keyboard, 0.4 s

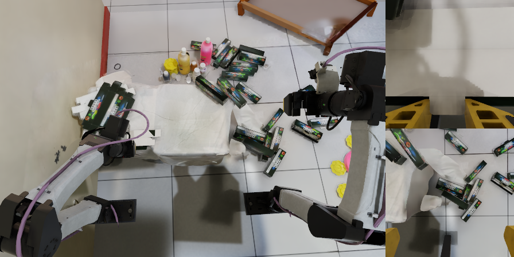R 327 561 257, -4 91 42, 100 2 6, 94. L -260 821 182, -2 98 20, 100 1 5, 29. Camera 846, 0 95 31, 100 0 0

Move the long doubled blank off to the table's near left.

L> z15
